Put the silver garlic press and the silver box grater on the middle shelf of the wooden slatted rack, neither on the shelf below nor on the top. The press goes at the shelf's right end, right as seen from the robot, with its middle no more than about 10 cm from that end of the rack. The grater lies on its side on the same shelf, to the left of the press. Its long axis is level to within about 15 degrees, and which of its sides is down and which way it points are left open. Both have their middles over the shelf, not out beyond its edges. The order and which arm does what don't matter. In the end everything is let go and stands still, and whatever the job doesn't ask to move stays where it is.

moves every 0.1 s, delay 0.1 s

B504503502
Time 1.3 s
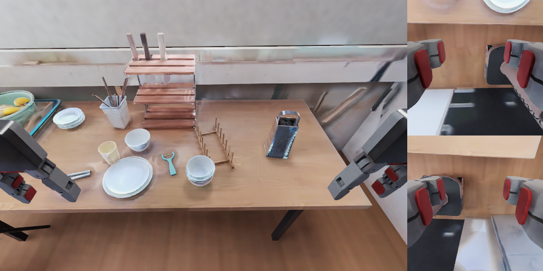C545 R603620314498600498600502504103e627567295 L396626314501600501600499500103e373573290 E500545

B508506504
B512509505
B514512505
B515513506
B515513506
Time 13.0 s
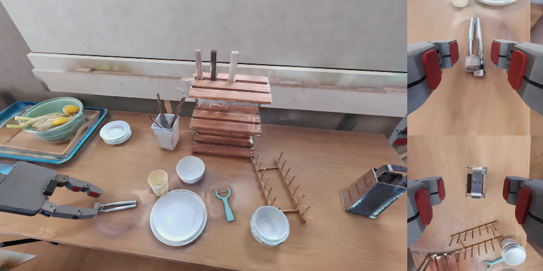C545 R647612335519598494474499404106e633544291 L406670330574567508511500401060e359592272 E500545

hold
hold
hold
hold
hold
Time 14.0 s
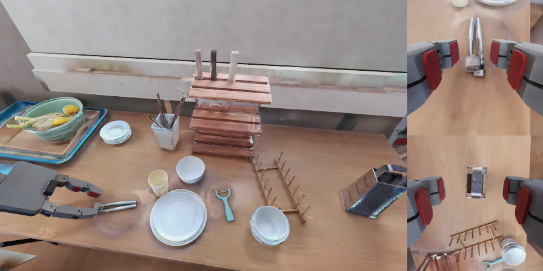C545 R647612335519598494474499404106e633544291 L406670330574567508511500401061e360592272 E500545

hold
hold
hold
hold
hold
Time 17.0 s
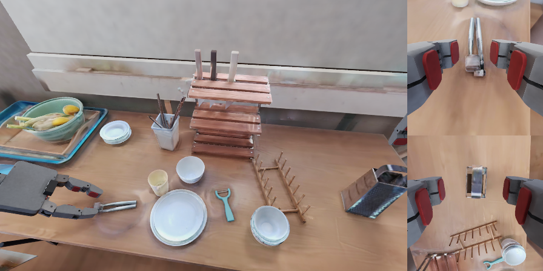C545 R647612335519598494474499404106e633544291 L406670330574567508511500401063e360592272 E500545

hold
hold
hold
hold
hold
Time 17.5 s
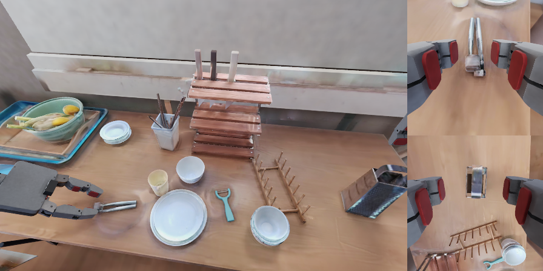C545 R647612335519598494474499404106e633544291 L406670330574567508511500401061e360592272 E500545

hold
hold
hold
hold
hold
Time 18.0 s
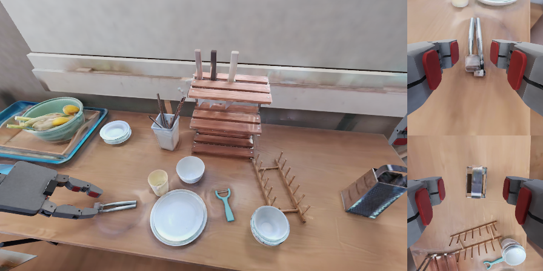C545 R647612335519598494474499404106e633544291 L406670330574567508511500401063e360592272 E500545

hold
hold
hold
hold
hold
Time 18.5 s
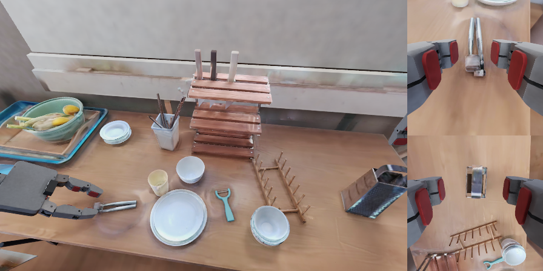C545 R647612335519598494474499404106e633544291 L406670330574567508511500401060e360592272 E500545

hold
hold
hold
hold
hold
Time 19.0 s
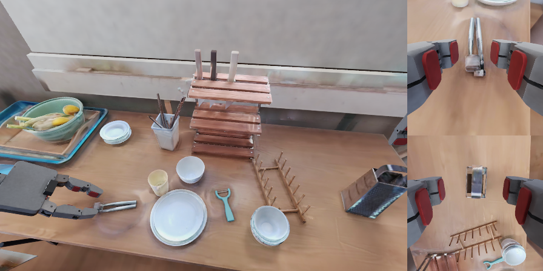C545 R647612335519598494474499404106e633544291 L406670330574567508511500401063e360592272 E500545

hold
hold
hold
hold
hold
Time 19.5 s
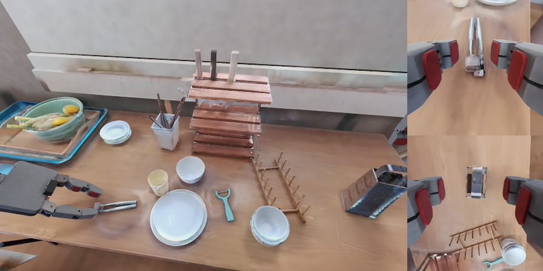C545 R647612335519598494474499404106e633544291 L406670330574567508511500401060e360592272 E500545

hold
hold
hold
hold
hold
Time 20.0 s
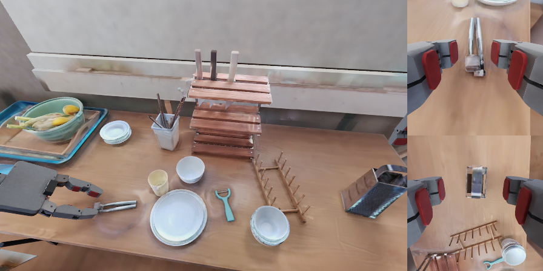C545 R647612335519598494474499404106e633544291 L406670330574567508511500401063e360592272 E500545

hold
hold
hold
hold
hold
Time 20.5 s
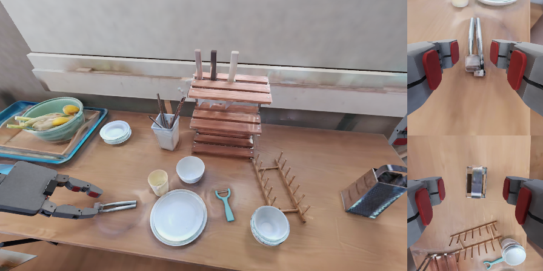C545 R647612335519598494474499404106e633544291 L406670330574567508511500401062e360592272 E500545

hold
hold
hold
hold
hold
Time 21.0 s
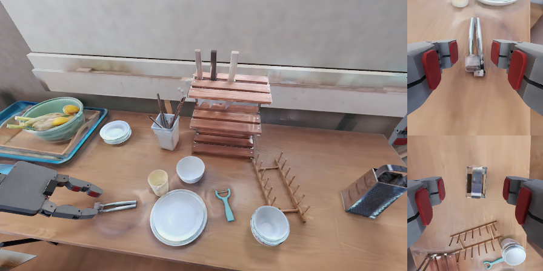C545 R647612335519598494474499404106e633544291 L406670330574567508511500401061e360592272 E500545

hold
hold
hold
hold
hold
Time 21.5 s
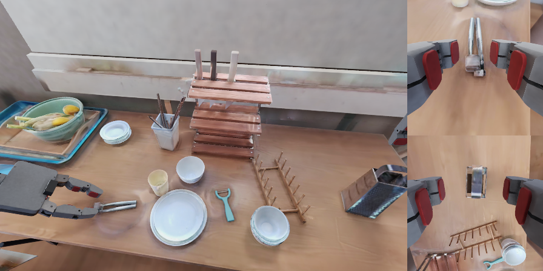C545 R647612335519598494474499404106e633544291 L406670330574567508511500401062e360592272 E500545

hold
hold
hold
hold
hold
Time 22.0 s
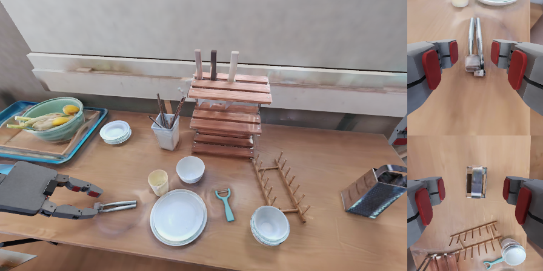C545 R647612335519598494474499404106e633544291 L406670330574567508511500401060e360592272 E500545

hold
hold
hold
hold
hold
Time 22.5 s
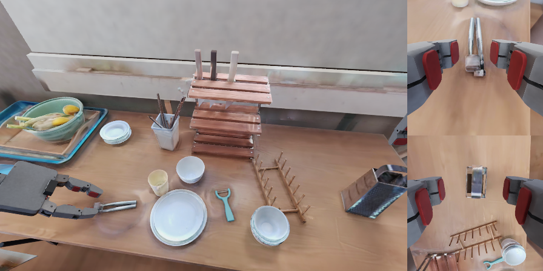C545 R647612335519598494474499404106e633544291 L406670330574567508511500401063e360592272 E500545

hold
hold
hold
hold
hold
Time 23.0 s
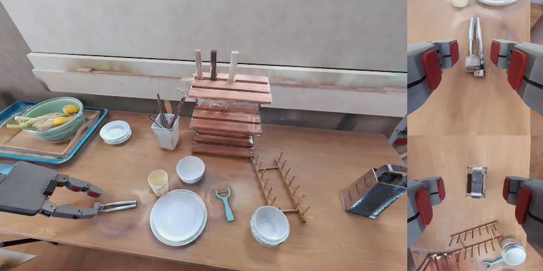C545 R647612335519598494474499404106e633544291 L406670330574567508511500401060e360592272 E500545

hold
hold
hold
hold
hold
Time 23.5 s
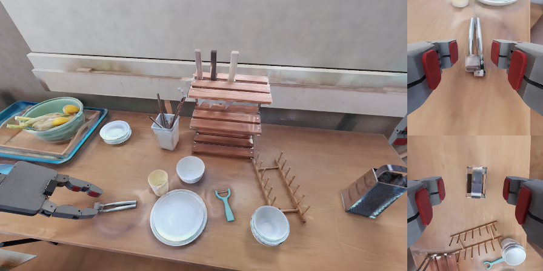C545 R647612335519598494474499404106e633544291 L406670330574567508511500401063e360592272 E500545

hold
hold
hold
hold
hold
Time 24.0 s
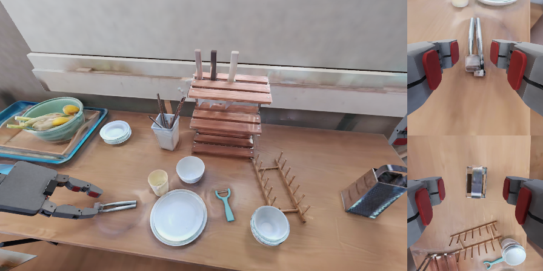C545 R647612335519598494474499404106e633544291 L406670330574567508511500401061e360592272 E500545

hold
hold
hold
hold
hold
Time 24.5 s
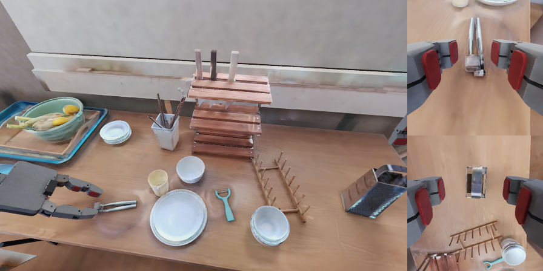C545 R647612335519598494474499404106e633544291 L406670330574567508511500401063e360592272 E500545

hold
hold
hold
hold
hold
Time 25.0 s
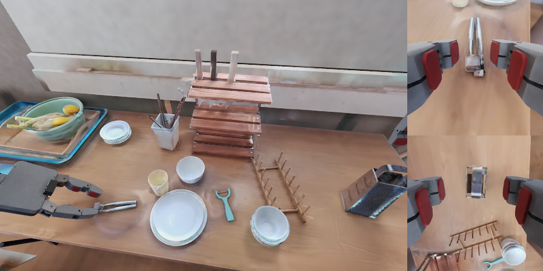C545 R647612335519598494474499404106e633544291 L406670330574567508511500401061e360592272 E500545

hold
hold
hold
hold
hold
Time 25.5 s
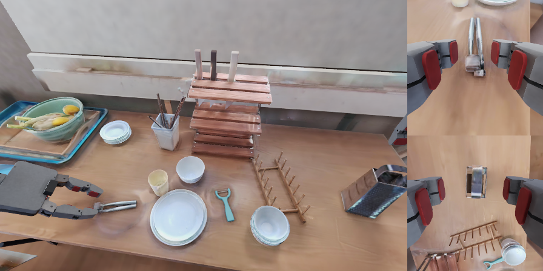C545 R647612335519598494474499404106e633544291 L406670330574567508511500401061e360592272 E500545

hold
hold
hold
hold
hold
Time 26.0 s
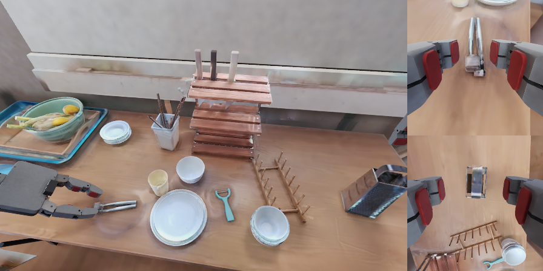C545 R647612335519598494474499404106e633544291 L406670330574567508511500401063e360592272 E500545

hold
hold
hold
hold
hold
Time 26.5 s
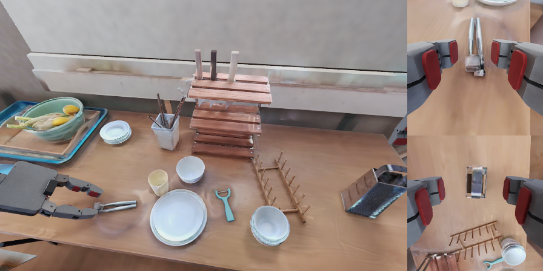C545 R647612335519598494474499404106e633544291 L406670330574567508511500401061e360592272 E500545

hold
hold
hold
hold
hold
